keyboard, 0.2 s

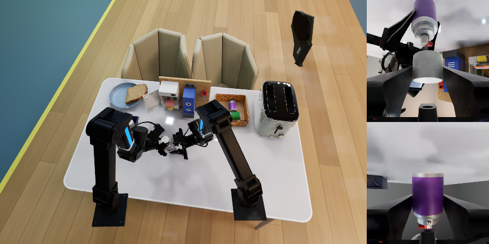R -92 1039 493, -87 48 -13, 17 5 -98, 47. L -113 946 490, 61 62 49, -66 6 75, 43. Camera 1101, -2 84 53, 100 3 0

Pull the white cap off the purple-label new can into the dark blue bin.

R> d1 f1 w1 x45 L> a22 r5 w19 k2 e3 j3 x43
